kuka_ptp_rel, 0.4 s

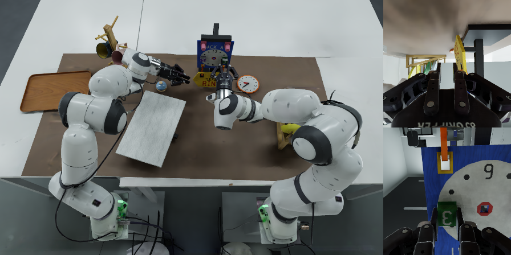R joints -9 11 42 -132 -141 110 -29, 637 -147 243, 99 -5 12, 5 100 2, 25. L joints -32 32 11 -96 -79 112 -58, 629 38 113, -5 -88 -47, 100 -6 1, 24. Camera -168 -4 1145, 44 1 -90, 2 -100 0

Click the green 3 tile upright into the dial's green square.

R: PTP_REL {A1 0.09, A2 0.05, A3 -0.17, A4 0.17, A5 -0.04, A6 0.11, A7 -0.03}
R: GRIP(0.0)
L: GRIP(23.8)
